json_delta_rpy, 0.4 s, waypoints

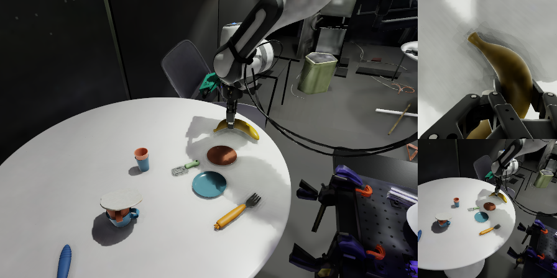R 567 -298 25, -2 1 -100, 15 -99 -1, 37. Camera 390 455 533, 27 -75 -60, -94 -33 0

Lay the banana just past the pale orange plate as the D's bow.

{"arm": {"position": {"x": 13.2, "y": 1.0, "z": -4.3}, "rotation": {"roll": -0.2, "pitch": -1.1, "yaw": -0.2}, "grip": 0.00}}
